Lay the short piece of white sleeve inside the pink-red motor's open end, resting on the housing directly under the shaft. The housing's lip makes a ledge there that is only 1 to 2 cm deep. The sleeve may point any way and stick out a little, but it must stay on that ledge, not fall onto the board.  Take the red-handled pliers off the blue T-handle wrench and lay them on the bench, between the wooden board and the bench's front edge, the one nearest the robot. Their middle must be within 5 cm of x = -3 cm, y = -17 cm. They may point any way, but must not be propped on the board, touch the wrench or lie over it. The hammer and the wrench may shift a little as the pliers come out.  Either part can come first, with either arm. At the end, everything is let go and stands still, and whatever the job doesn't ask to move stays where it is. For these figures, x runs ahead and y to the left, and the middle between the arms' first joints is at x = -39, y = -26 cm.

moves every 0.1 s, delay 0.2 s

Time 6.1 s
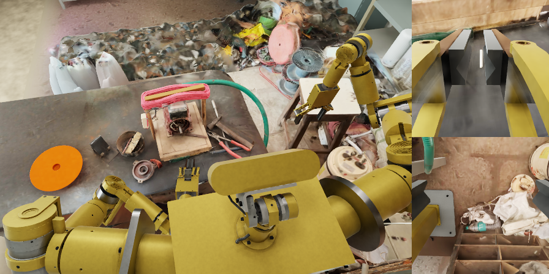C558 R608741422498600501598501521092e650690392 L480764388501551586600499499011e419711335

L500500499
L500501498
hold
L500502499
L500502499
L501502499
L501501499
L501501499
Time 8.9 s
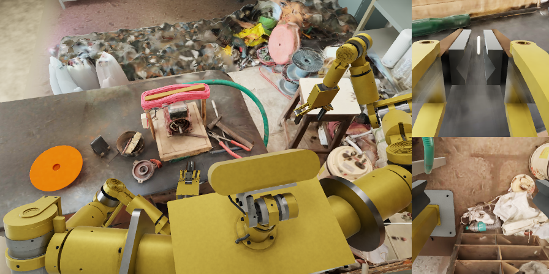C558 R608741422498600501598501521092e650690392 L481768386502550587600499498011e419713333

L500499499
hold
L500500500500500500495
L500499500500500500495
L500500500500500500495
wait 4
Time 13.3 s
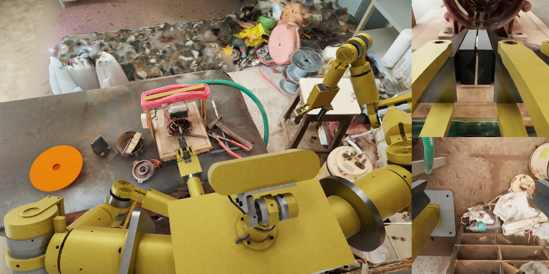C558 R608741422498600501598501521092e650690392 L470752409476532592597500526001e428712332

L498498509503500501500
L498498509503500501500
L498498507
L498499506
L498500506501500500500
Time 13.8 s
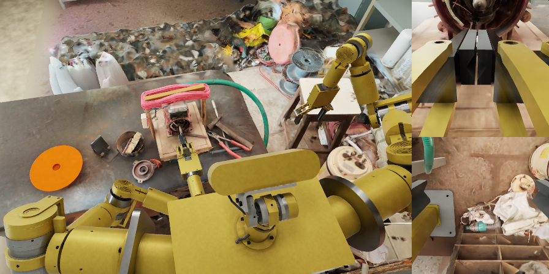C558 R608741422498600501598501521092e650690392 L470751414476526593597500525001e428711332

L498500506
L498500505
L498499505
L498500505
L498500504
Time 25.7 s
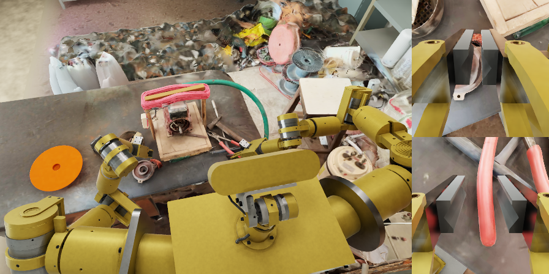C558 R526765397458584536565501576031e626693392 L438739383507591542599500484007e415716331

Re502493504
R500499502
hold
hold
R500500500500499500469
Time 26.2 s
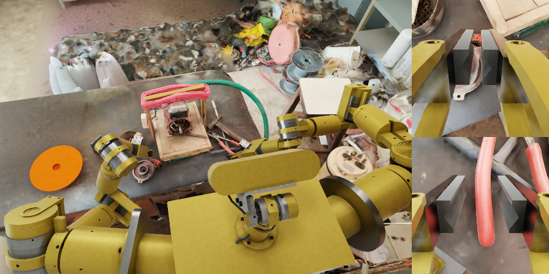C558 R526766397458584536566500576031e626692393 L438739383507591542599500484007e415716331

R500500500500500500469
R501500500500500500482
R500500499500500500486
R500500500500500501486
R500500500500500500486
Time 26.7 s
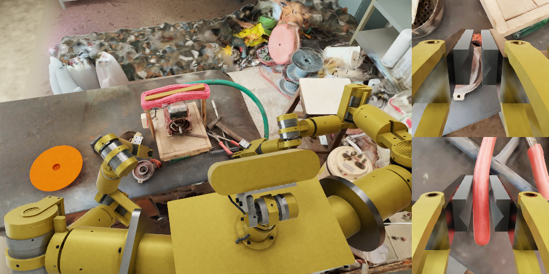C558 R526765397458583535565501576016e627692393 L438739383507591542599500484007e415716331

hold
hold
hold
hold
R502494492
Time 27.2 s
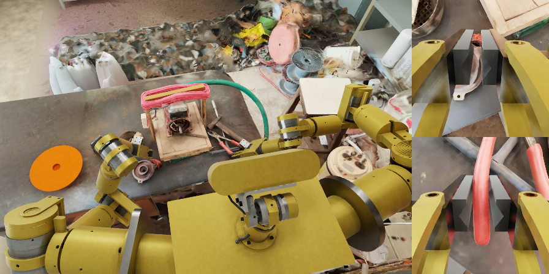C558 R526766398458583536565501576016e626690394 L438739383507591542599500484007e415716331

R503487483
R502473478
R501462477e477448522
R495460479501495502490e475410530
R492458490504489501490
R489467496504486502490
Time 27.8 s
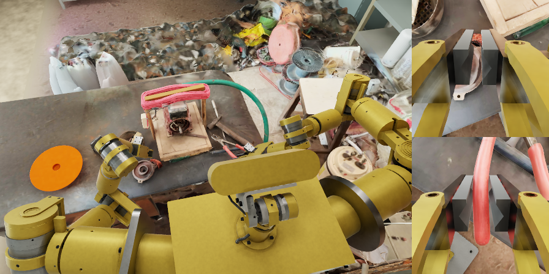C558 R529754385458585532565503576015e621677398 L438739383507591542599500484007e415716331

R486478500504485502490e511458504
R487486500503485502490
R486488499502486502490
R488489499501486502490
R487489498501486502490
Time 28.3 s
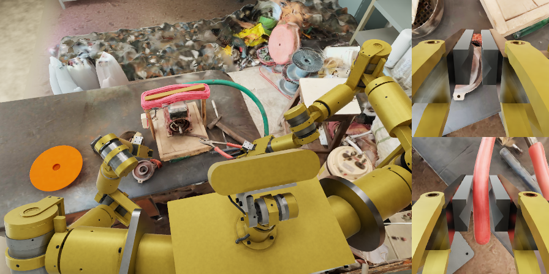C558 R522744380448582524543501590015e621652403 L438739383507591542599500484007e415716331

R494494502500493501490e509487499
R499498503e502491500
R501499502
R500500500
hold
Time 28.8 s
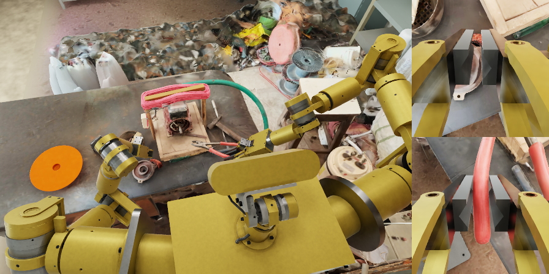C558 R519741380444581516529501596015e626648403 L438739383507591542599500484007e415716331

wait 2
R498500500e498501500
R494504499500498499490e495504500
R489509497500495498490e491508500
R485513496500493497490e488513500
R481516495500491497490e485516500
R477519493499490498490e484519499
R475521493499490498490e482521498
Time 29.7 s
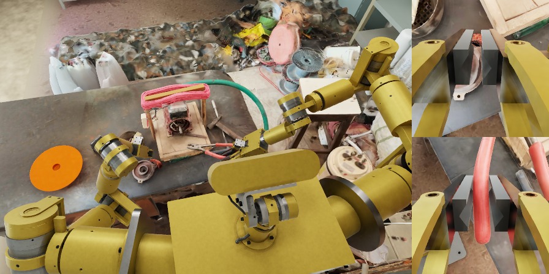C558 R513745380445583511518499598015e622653403 L438739383507591542599500484007e415716331

R475522491499489498490e480523497
R472522490498488499490e480524496
R473523491498490499490e480524494
R474522491499491500490e481524493
R476519492499491501490e484522493
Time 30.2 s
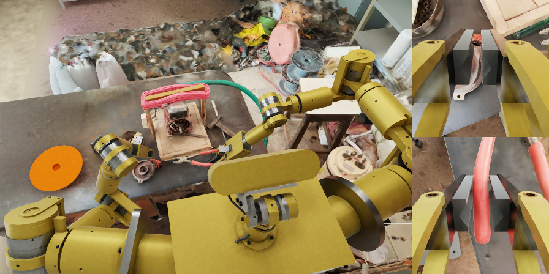C558 R499756377446584499497499600015e613663401 L438739383507591542599500484007e415716331

R480518493498492501490e486519493
R483515494499494501490e488515494
R488511496499497501490e491512495
R493506497499498500490e495507497
R497503498e497503499
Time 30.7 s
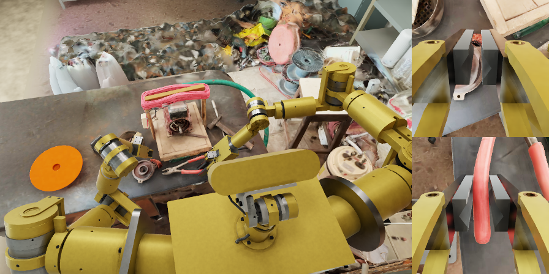C558 R489765374446583491483500599015e606672398 L438739383507591542599500484007e415716331

R499500499
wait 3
R499500499
R499501499
R499503500
R499503500500500501490
R500502499
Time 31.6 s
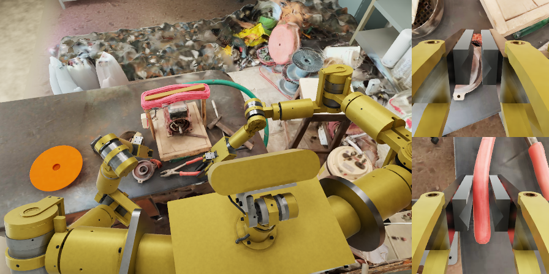C558 R488766373446584490483500598015e605674398 L438739383507591542599500484007e415716331

R501503499
R500503499
R500502500
R500502500
hold
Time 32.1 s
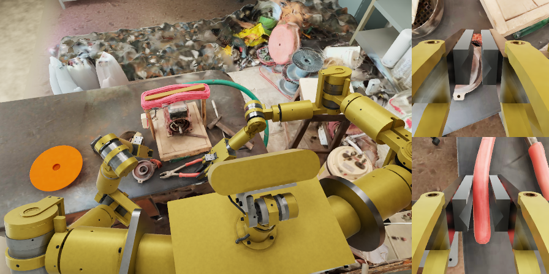C558 R488767372445583490482501598015e605675397 L438739383507591542599500484007e415716331

hold
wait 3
R500500500500500500514
R500500500500500500513
R500500500500500500511
hold
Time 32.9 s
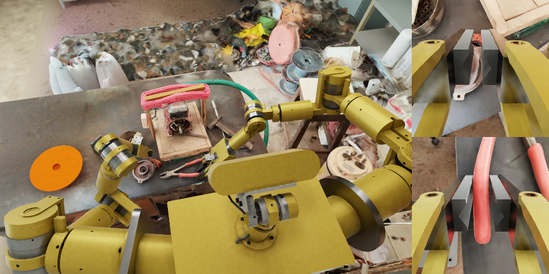C558 R488767372445583490482500598025e605675397 L438739383507591542599500484007e415716331

hold
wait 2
R500500500500500500510
R500499500500500500510
R501489500500500500510
R502479500500500500505
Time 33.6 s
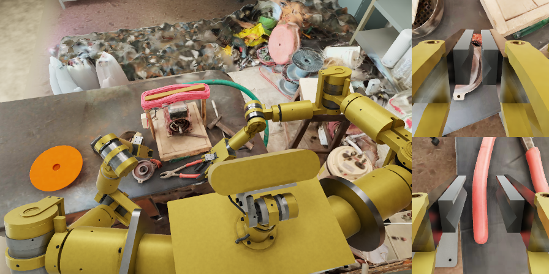C558 R488767372445583490482500598032e606674398 L438739383507591542599500484007e415716331

R508469505501500500519
R515464508501500500517
R520465512501500501529
R522470513500500501520
R523472514500501500531
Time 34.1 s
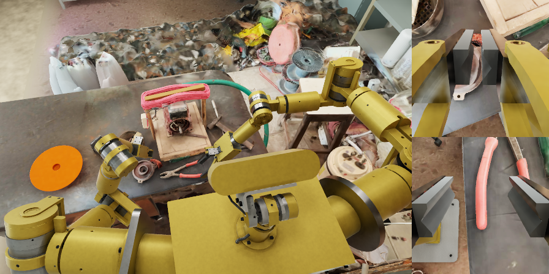C558 R492754373445583490481500598057e610667400 L438739383507591542599500484007e415716331

R523471514501501500520
R513483509501500500513
R504495505
hold
hold
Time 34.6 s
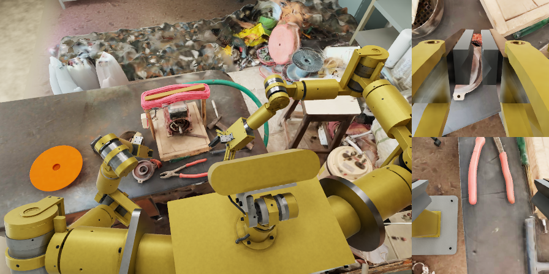C558 R502742379445583490482499598090e620659403 L438739383507591542599500484007e415716331

hold
hold
hold
hold
hold
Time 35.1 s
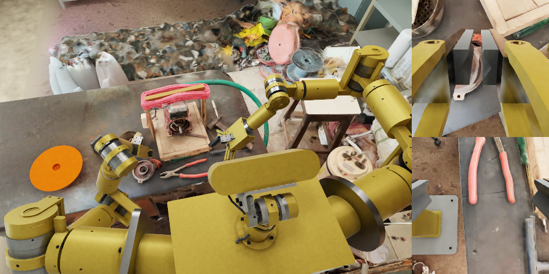C558 R502742379445583490482499598090e620659403 L438739383507591542599500484007e415716331

hold
hold
hold
hold
hold
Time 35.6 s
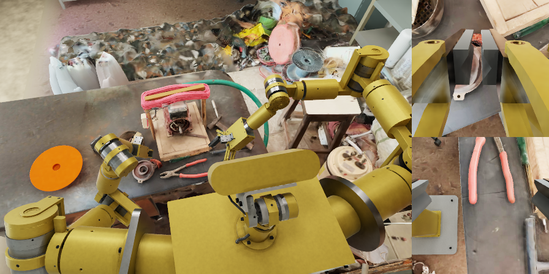C558 R502742379445583490482499598090e620659403 L438739383507591542599500484007e415716331

hold
hold
hold
hold
hold
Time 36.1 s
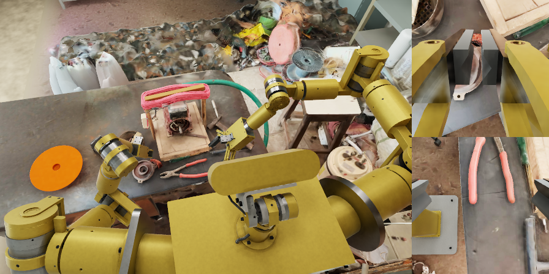C558 R502742379445583490482499598090e620659403 L438739383507591542599500484007e415716331

done
